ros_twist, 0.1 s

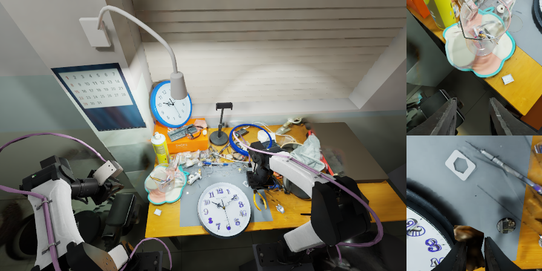R 246 -225 83, -2 0 -100, -6 -100 0, 14. L 224 320 227, 42 -45 -79, -73 -69 1, 27. Camera -66 27 822, 65 -4 -76, -6 -100 0

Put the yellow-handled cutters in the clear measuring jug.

right_twist: {linear: {x: 0.007, y: 0.032, z: 0.028}, angular: {x: 0.06, y: -0.07, z: 0.06}}
right_gripper: {position: 0.000}
left_twist: {linear: {x: 0.000, y: 0.000, z: 0.000}, angular: {x: 0.00, y: 0.00, z: 0.00}}
left_gripper: {position: 0.028}
